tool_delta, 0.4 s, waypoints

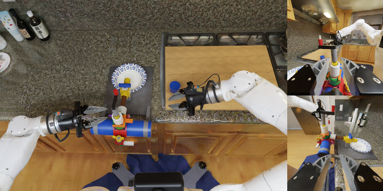R 60 828 422, -86 50 6, 7 -1 100, 23. L -202 775 355, 98 4 21, 21 0 -98, 32. Camera 1031, -6 87 49, 100 7 0

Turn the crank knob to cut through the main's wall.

R500500501499501501501 L500499492500501500501
